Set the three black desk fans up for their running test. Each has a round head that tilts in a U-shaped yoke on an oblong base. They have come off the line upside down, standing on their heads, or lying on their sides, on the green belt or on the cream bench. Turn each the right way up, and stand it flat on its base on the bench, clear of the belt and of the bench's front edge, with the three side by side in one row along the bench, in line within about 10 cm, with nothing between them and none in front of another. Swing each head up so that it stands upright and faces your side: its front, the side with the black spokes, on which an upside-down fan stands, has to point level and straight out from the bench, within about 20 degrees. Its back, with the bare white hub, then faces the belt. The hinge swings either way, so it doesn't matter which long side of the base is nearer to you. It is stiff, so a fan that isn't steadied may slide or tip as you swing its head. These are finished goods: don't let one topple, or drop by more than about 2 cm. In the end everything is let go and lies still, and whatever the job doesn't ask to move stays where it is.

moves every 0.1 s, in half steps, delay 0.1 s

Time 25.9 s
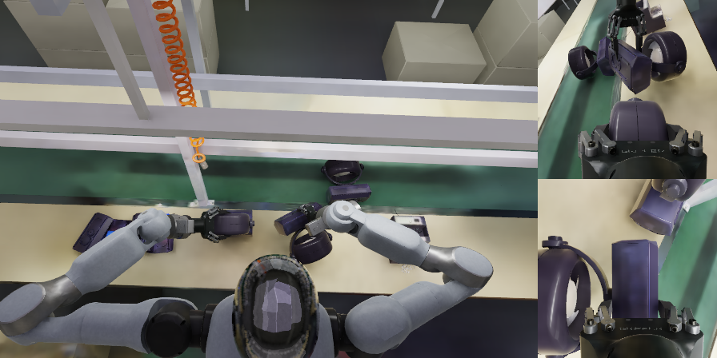C559 R536796379470589536458454579063e636722308 L473781368573562529505538408078e362709279

R497528501467510481490 L469494525476502501490
R500530500466510478490 L470496524476502501490
R498530499465508480490 L469496525476500501490
R501534498465510480490 L470502524476500501490
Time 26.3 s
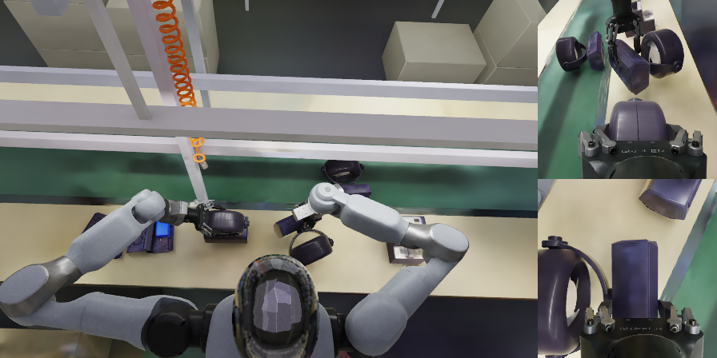C559 R534801378484598515459480589063e625722324 L468780370574566515502520402078e363704289

R507536497465512480490 L473504523476500501490
R507544493465510480490 L474512521476500501490
R507548493469510482490e438476555 L476516518478500500490
R507540493475508486490e451468542 L481516514484500502490
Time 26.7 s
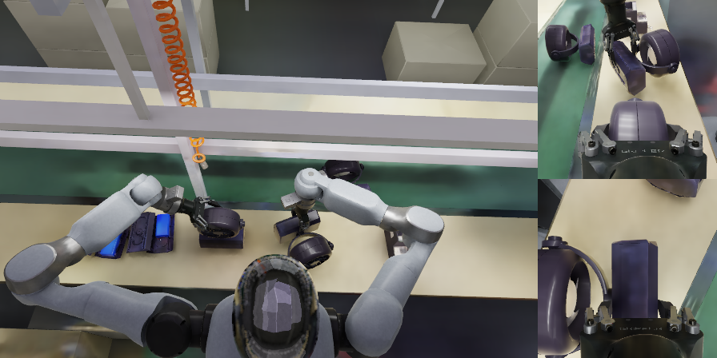C559 R533808377497600493464505593063e613721336 L464780373574568502500503400078e366698298

R514530497488504490490 L487518509492498502490
R513528499493502493490 L492518505
R508528491491502496490 L494518501
R507524490492502497490e484476514 L496516502
